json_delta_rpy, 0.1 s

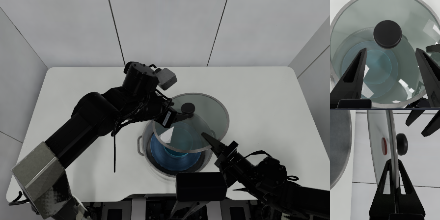R 204 -71 225, 74 67 -5, 3 4 100, 6. L 268 10 266, 28 -72 -63, -76 -57 31, 64. Camera 6 53 764, 47 -2 -88, -1 -100 1

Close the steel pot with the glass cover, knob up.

{"right": {"grip": 0.00}, "left": {"position": {"x": 2.1, "y": -4.7, "z": -3.2}, "grip": 0.67}}
